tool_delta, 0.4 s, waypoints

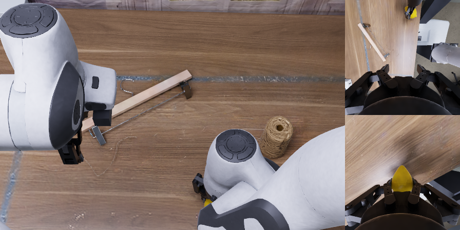R 107 982 286, 0 100 -2, 84 -1 -54, 52. L -175 719 341, 0 100 0, 1 0 -100, 85. Camera 1036, 0 88 47, 100 0 0

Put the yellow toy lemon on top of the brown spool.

R579517395502502552460
